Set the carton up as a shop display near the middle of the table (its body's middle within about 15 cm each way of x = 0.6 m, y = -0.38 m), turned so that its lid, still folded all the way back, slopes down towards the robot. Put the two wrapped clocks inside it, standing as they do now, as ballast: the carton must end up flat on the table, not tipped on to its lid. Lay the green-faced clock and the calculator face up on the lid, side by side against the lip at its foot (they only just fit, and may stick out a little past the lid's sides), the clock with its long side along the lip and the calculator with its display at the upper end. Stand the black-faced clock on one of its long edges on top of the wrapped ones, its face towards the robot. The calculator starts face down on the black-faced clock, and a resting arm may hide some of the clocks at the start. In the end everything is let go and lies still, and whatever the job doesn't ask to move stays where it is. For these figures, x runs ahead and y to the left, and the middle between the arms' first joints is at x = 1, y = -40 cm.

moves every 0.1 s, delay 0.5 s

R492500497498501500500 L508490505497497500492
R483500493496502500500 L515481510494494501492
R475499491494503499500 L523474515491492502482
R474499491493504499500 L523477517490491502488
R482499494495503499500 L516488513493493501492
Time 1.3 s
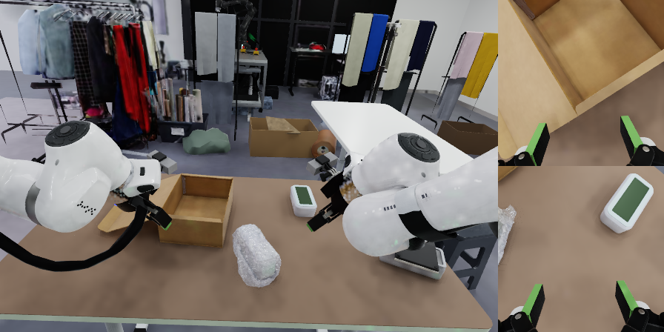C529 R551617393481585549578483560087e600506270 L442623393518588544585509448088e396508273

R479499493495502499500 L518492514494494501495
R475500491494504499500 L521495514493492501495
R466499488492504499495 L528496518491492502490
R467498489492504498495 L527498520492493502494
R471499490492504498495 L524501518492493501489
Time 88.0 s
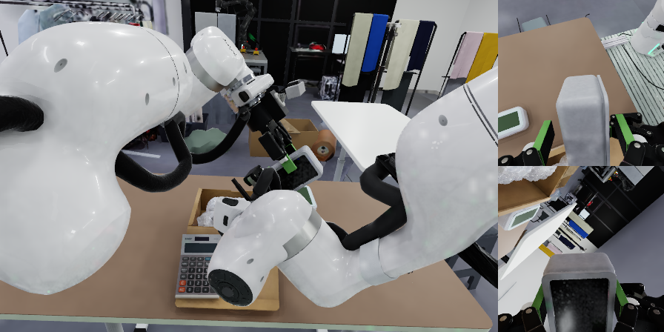C529 R520589395529510595436428527074e582509281 L530577392562573473473488405078e447530297

L500501501500500500460
L500501501500500500460
hold
hold
hold
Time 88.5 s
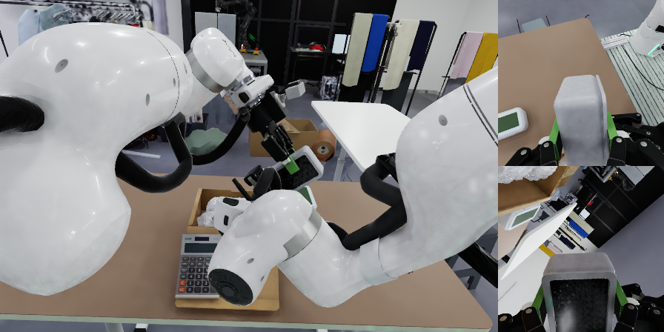C529 R521589395529510595437428527074e582509281 L530577391563573473473488405052e447530297

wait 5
R499499500501499500514
R499499500501499500514
R499499500501500500514
R502501500500501500508
R503504501 L501497498
R501503502 L500497499
L499498499
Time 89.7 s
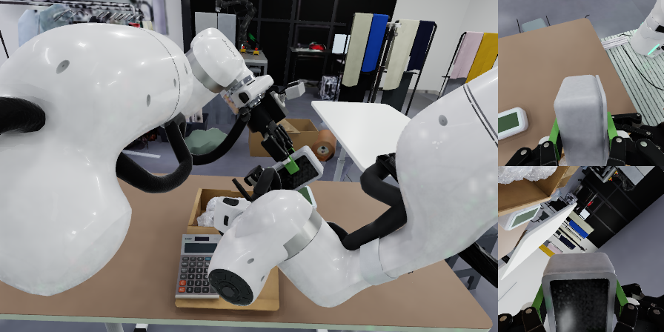C529 R520589395528510595436428526077e582509281 L530578392563573473473488405052e448530297

hold
hold
hold
hold
R497499490
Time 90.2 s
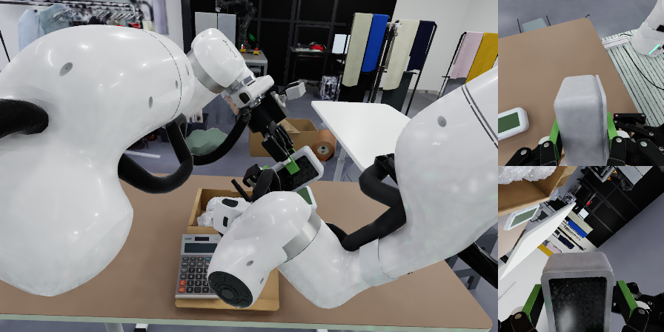C529 R520589395528510595436428526087e582509281 L530578392563573473473488405052e448530297

R495497481
R492496468
R492495464
R504498474 L493501504502499504490
R518497486 L485502509503498508490
R530499489 L477508513504496513490
R532497484 L475515514504495516490
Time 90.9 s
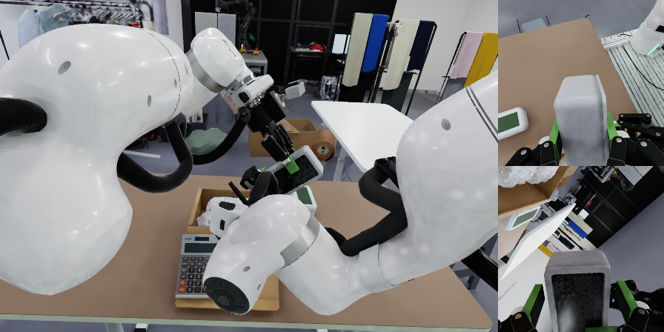C529 R518589390528510595436427526087e581509277 L530577392563573472473488405052e448530297

R523497486 L483514510504497512490
R524498488 L485515509504497511490
R527499489 L479521512504496514490
R525498489 L482520510504497512490
R520500492497498499500 L486519510504497512490e507506499
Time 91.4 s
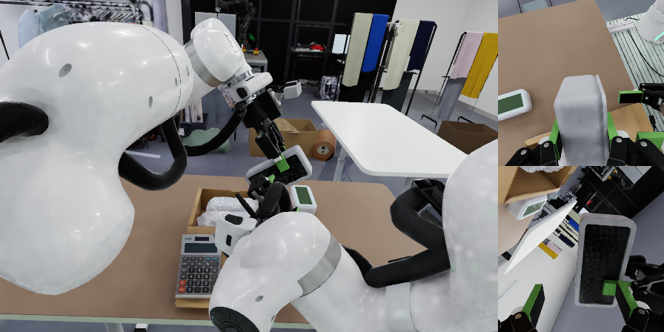C529 R526587379528509595436428526087e583510257 L521581397551584479480488403052e449531297

R520505500494497498500 L480520512505496514490e507507499
R518504503495497499500 L482517510503497512490
R511507509494495497500 L485519509503496511490
R506512519490493495500 L479521512505496514490
R507511521491494496500 L482518511504497512490
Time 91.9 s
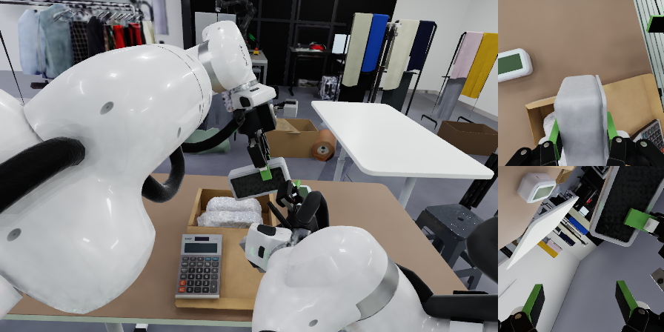C529 R536586374528509596436428526087e589513242 L514589401535593487486491401052e453535296

R505511523491493496500 L488519507503497510490
R501514524489491494500 L485520509503497510490
R504512524490494496500 L487518508503498509490
R502504513496498499500 L496509503501499503490
R495499499500499499500 L498499501e498496500
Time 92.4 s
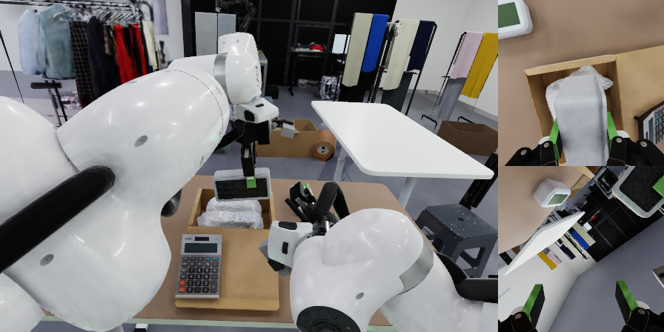C529 R543590379521521595429436530087e593513240 L504599407513599495495496400052e458540296

R501507509495496497500 L497506501501500501490
R505515524489492494500 L496518502
R506518535485490494500 L499521501
R504516534486491494500 L499513501
R501515530487491494500 L499503501
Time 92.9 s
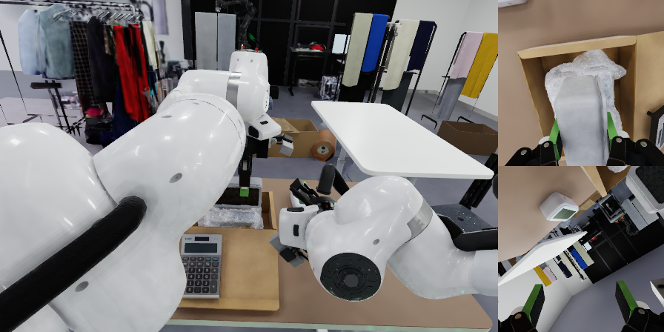C529 R544595388514532594423444530087e591510251 L499606409501600499499499400052e462545295

R502517530487490493500
R502511522491493496500
R501509520492494497500
R500509517491493495500
R504515527487492494500 L499500500500500501521
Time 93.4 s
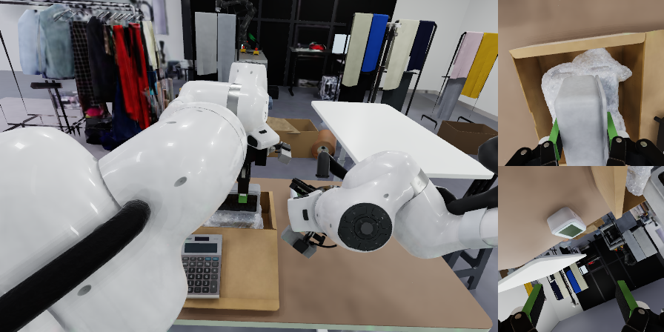C529 R546604401505551586412461528087e591507267 L498612410500600500499500400052e462546295

R505517532486491494500 L499500500500500501521
R501515528487492494500 L499498500500500501521
R500508517492495496500 L499498500500500500513
R500507517492495496500 L500497500
R501505512494495497500
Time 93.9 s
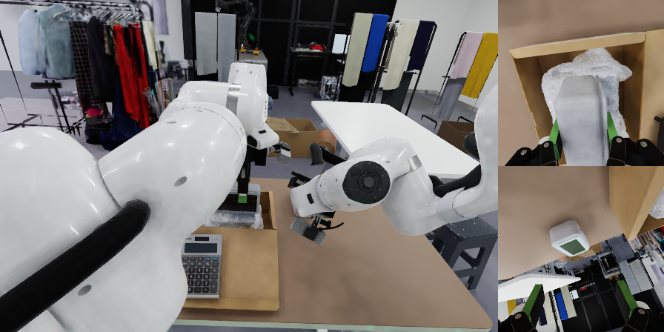C529 R549611413500566575406475522087e593507283 L498612410500600500499500400052e462546295

R501505511495497499500
R501507516493495497500 L498485499
R503512525489492494500 L496470499
R501512525489493496500 L496471499e488486505
R500511524491494497500 L488477497e488484501
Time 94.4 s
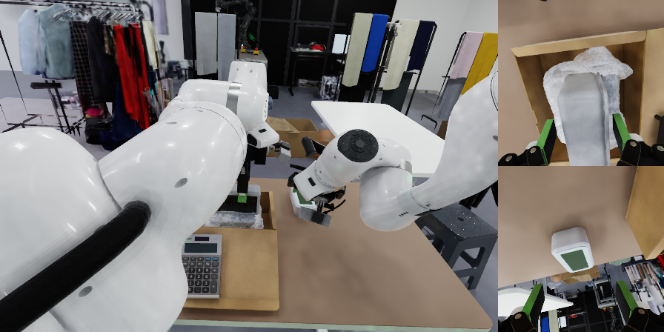C529 R550617423498577564402485515087e595510297 L498611410500600501499501400072e462546295

R503510521490493494500 L480483497
R502510522490493495500 L480481496
R498504517494496498500 L475485493
R500501505 L470493493
R499498500499499500500 L466495493
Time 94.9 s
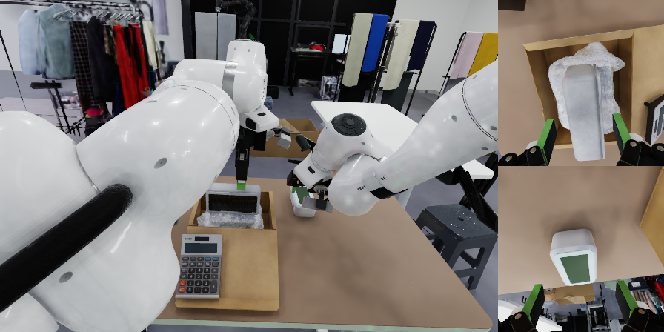C529 R551623432498586551400494506087e596514308 L497601409500600500498500400072e459542295

R500498501 L466493493e485481488
R500498501 L467493493e484481489
L467494493
R498498500 L467494494
L467494494
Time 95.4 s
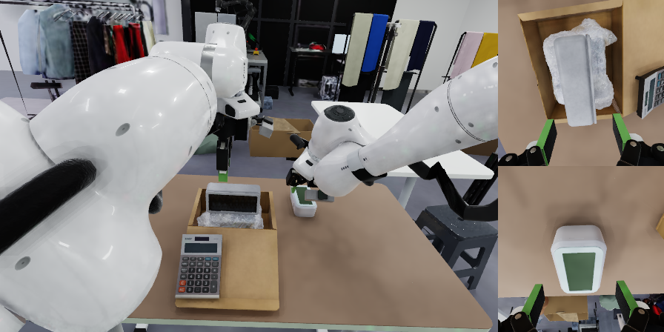C529 R552627439500591541400500499087e597519317 L484594408500600500499500400072e455536291

L468494494
L467494493
L467494493e484486491
L469494493e484487492
L482496496
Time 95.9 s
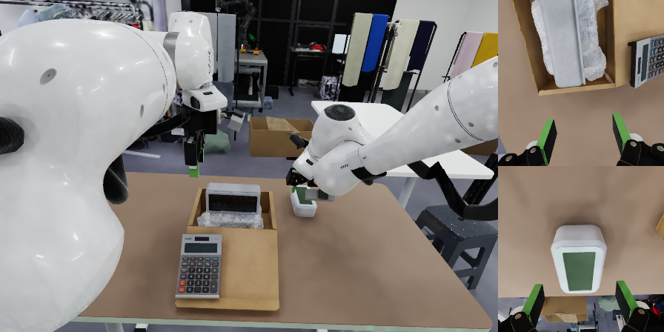C529 R552627439499591541400500499087e598519317 L465590404500600500499500400072e448528285

L485497497
L487499497
L482497497
L485497498
L493499498
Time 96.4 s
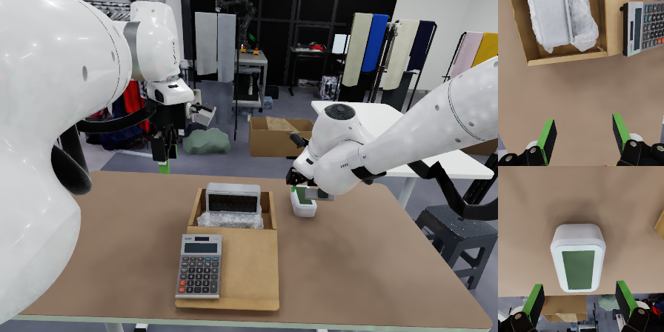C529 R552626439499591541400500499087e598519317 L450587402500600500499500400072e443523282

L495500498
L494499498
L492498498
L492498498
L493499498
